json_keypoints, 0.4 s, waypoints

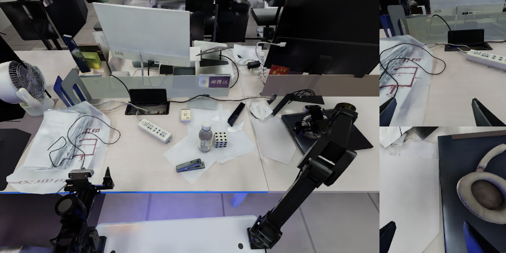R 407 -599 107, 52 7 -85, 2 -100 -8, 77. L 245 311 132, 99 4 -15, 2 -100 -8, 88. Camera -79 -62 794, 62 -1 -79, -5 -100 -2
{"right": {"points": [345.2, -608.0, 209.5, 406.5, -550.8, 111.0, 408.4, -647.3, 103.7]}, "left": {"points": [126.2, 307.0, 150.3, 246.0, 257.6, 127.9, 243.4, 365.1, 136.5]}}

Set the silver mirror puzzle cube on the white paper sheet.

{"right": {"points": [354.1, -524.9, 207.9, 379.5, -436.5, 116.5, 436.7, -515.9, 108.4]}, "left": {"points": [126.2, 307.0, 150.4, 246.1, 257.7, 128.1, 243.4, 365.1, 136.6]}}
